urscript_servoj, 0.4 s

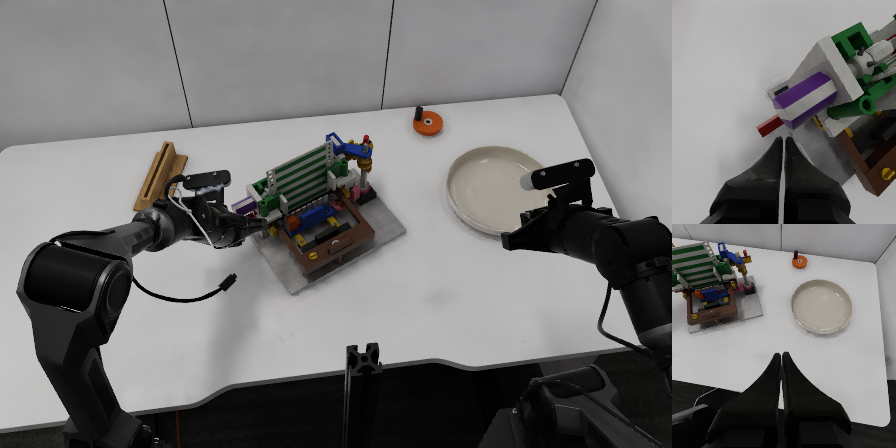R joints 10 38 -48 4 59 -4, 198 -273 302, 69 15 -71, 20 -98 -2, 0. L joints -22 100 -53 -16 18 -4, 361 141 85, 42 -27 -87, -12 -96 25, 0. Camera -291 43 1039, 57 -6 -82, -10 -99 0
servoj([0.1743, 0.6666, -0.8464, 0.0630, 1.0231, -0.0770]) # right
rq_move(255) # right
servoj([-0.3870, 1.7371, -0.9229, -0.2850, 0.3158, -0.0681]) # left
rq_move(255) # left

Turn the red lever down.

servoj([-0.3319, 1.7690, -0.9801, -0.3407, 0.3460, 0.0284]) # left
